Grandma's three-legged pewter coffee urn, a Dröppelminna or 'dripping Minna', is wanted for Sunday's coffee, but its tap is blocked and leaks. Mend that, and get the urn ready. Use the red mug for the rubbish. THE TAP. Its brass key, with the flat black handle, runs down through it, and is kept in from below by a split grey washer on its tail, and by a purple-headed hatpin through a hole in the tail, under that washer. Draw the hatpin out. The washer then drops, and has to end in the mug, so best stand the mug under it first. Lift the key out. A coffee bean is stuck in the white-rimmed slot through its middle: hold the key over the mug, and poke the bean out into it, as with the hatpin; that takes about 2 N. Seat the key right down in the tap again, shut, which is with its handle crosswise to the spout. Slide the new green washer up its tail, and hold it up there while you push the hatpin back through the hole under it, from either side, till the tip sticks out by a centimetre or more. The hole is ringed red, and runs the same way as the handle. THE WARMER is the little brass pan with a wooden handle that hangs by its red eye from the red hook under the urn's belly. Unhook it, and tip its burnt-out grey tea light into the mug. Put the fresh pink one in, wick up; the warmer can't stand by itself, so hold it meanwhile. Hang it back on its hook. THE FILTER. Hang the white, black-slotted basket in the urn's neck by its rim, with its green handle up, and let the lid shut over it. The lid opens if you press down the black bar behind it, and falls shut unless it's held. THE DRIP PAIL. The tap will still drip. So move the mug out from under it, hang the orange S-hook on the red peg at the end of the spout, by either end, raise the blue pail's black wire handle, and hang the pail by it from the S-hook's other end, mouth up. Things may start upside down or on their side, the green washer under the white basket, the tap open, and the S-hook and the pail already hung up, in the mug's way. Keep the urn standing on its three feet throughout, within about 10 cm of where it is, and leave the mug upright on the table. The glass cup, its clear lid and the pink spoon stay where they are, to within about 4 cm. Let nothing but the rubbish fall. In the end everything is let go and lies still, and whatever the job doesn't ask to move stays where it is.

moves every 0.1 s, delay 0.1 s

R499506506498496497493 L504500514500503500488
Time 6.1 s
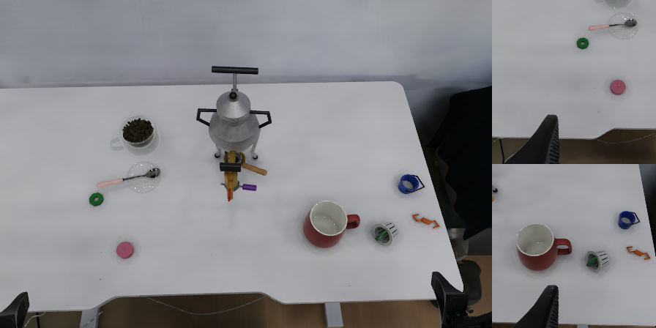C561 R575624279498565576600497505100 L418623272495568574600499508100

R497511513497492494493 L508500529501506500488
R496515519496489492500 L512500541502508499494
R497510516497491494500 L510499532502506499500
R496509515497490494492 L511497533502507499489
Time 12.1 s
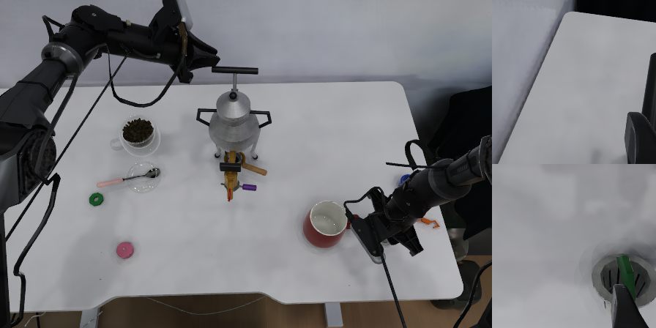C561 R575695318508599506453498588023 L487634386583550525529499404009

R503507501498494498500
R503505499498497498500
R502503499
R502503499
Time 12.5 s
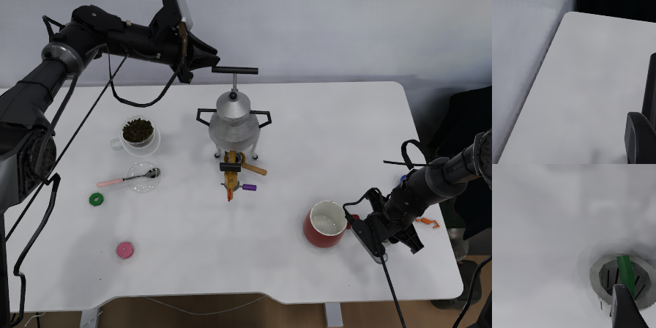C561 R575696319509599506448500585023 L487635386583550525529499404009

R502503498
R501503498
R501502498
hold
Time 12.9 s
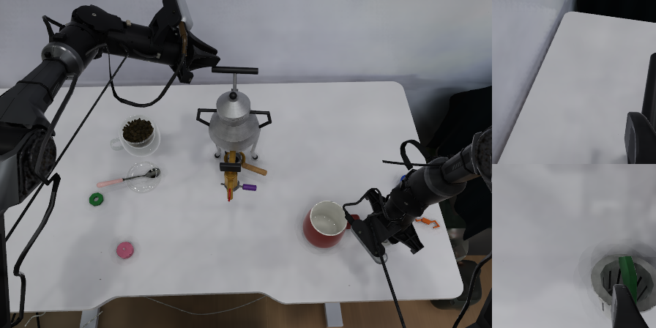C561 R575697319510599505448501585023 L487635386583550525529499404009

hold
hold
hold
R500507501
R501514501501499500500
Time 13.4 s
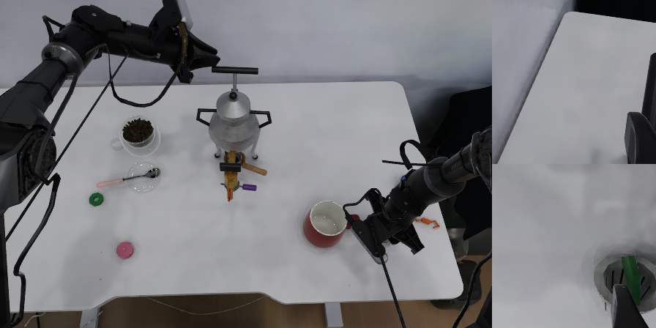C561 R576697318510599504448502585023 L487635386583550525529499404009

R501519502
R499520503502498501500
R496516504502499502500
R496511503502500503500
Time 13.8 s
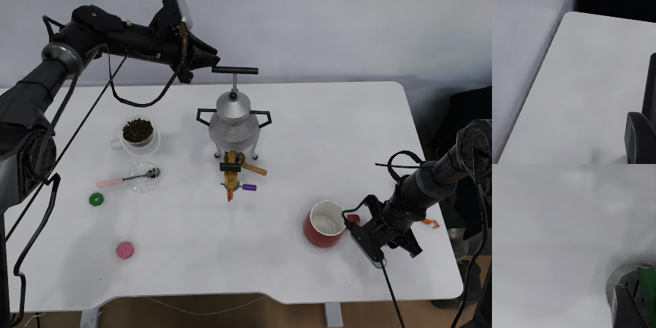C561 R577703318513599504447503585023 L487635386583550525529499404009

R496506503502500503500
R496503502
R496501501501500502491
R496500500500500502491
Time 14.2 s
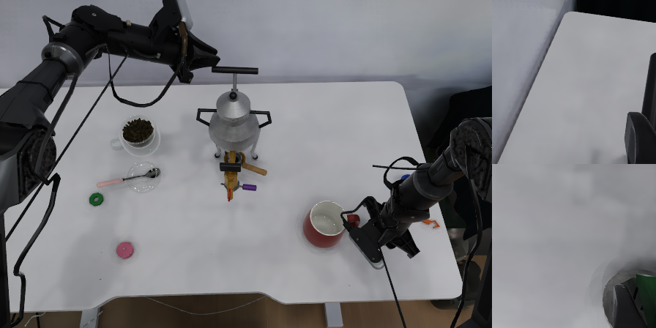C561 R577705319512599506447502585021 L487635386583550525529499404009

R496500499
R496501499
R497500499
hold
